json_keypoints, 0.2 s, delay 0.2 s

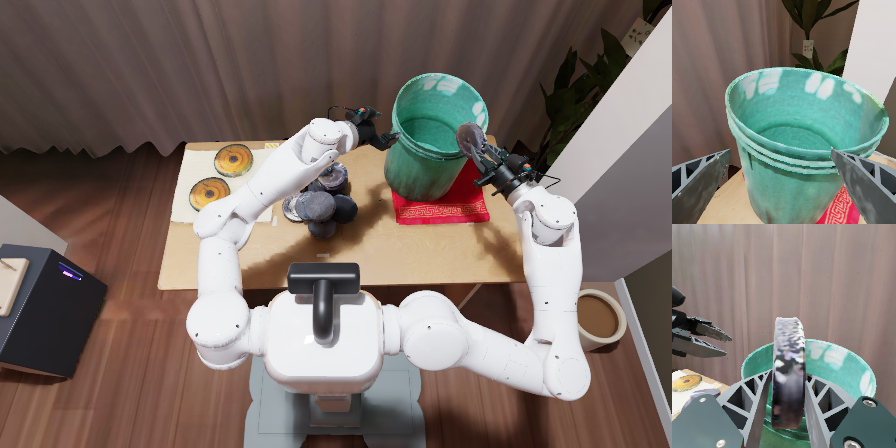R 458 -374 434, 89 46 -6, 46 -89 2, 20. L 576 -161 386, 59 -71 -39, -78 -63 -3, 80. Camera -191 -34 1238, 47 1 -88, 0 -100 -2
{"right": {"points": [352.0, -429.6, 440.6, 449.0, -356.4, 433.5, 467.6, -392.1, 434.3]}, "left": {"points": [505.6, -76.2, 432.7, 536.9, -193.0, 384.8, 614.9, -130.0, 387.4]}}

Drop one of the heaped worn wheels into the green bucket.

{"right": {"points": [367.5, -423.0, 447.9, 470.1, -360.3, 442.3, 479.1, -378.1, 442.7]}, "left": {"points": [493.8, -30.2, 416.7, 520.5, -142.3, 356.0, 599.2, -79.1, 358.1]}}
